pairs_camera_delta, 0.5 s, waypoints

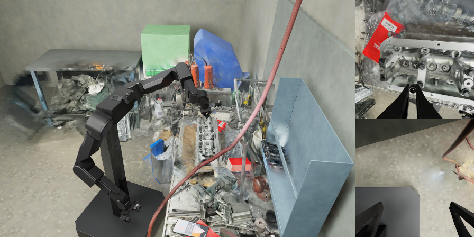R -289 653 1776, 41 83 37, -37 52 -77, 99. L 196 -17 1781, 23 69 69, 1 70 -71, 10. Base. Camera 1214, 0 -83 -56

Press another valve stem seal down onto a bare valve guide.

R: position x=+0 y=+0 z=+0 rotation rx=-0.1 ry=+0.0 rz=-0.4 | L: position x=+0 y=+43 z=-19 rotation rx=-0.5 ry=-0.5 rz=-0.8 grip=-5 | base forward=+0 left=+0 turn_left=+0.1
